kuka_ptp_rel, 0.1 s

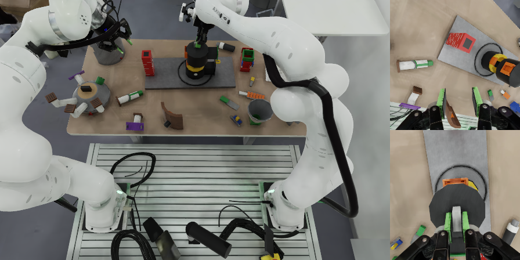R joints 32 25 -2 -74 13 107 -61, 600 -6 226, 0 25 -97, 100 -1 0, 13. L joints -17 -21 9 -123 -14 118 -36, 504 287 301, 22 -29 -93, 51 -78 37, 40. Camera -192 25 1009, 43 -2 -91, 0 -100 2

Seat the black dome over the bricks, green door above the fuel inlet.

R: PTP_REL {A1 -0.16, A2 0.84, A3 0.11, A4 0.17, A5 0.06, A6 0.52, A7 -0.40}
R: GRIP(0.0)
L: GRIP(39.5)
